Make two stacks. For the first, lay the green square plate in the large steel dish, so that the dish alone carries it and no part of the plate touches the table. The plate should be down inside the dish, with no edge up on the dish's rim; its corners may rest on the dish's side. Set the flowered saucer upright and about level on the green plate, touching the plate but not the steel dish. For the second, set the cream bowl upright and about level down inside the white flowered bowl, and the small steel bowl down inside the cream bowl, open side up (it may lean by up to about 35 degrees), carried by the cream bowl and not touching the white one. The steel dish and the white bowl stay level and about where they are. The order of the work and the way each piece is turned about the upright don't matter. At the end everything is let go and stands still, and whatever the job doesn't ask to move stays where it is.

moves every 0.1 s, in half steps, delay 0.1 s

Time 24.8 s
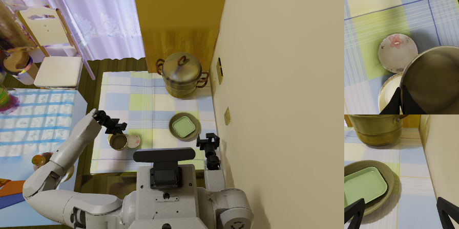C563 R548804373495538592600500505089e550790214 L413807376539591488477497403003e351746283

L453508512
L469502511
L484498505
L492496504
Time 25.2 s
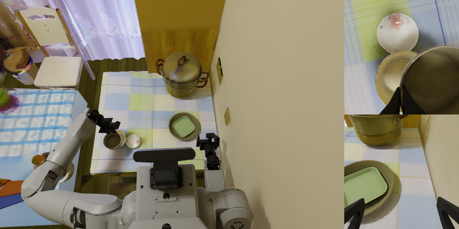C563 R548804373495538592600500505089e550790214 L404809378539591487480495402003e350744283

L496494502
L498494502
L498494502
L498496502
hold
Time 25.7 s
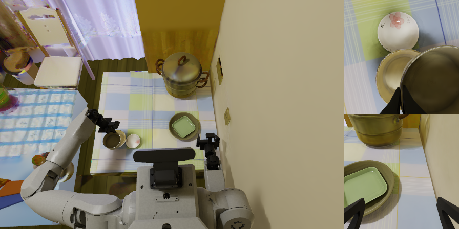C563 R548804373495538592600500505089e550790214 L404809378539591487480495402003e350744283

hold
hold
L505502524
L510504549498500500498
L515514557
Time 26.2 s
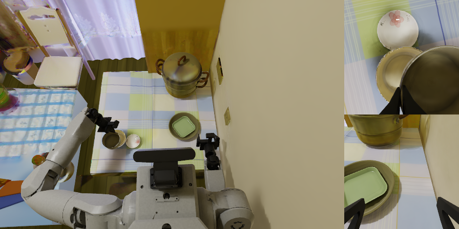C563 R548804373495538592600500505089e550790214 L402809380538591486480494402003e351745284

L524522547
L517536521
L508544506e509506512
L506546498e506504508
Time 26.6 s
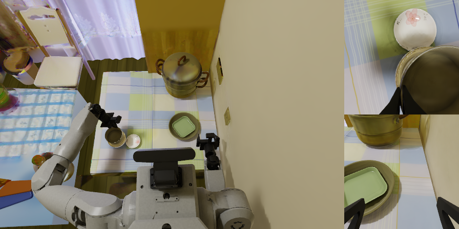C563 R548804373495538592600500505089e550790214 L405813388539591487480495402003e356749291

L502540500
L498530506
L502532502
L508524498498500502518
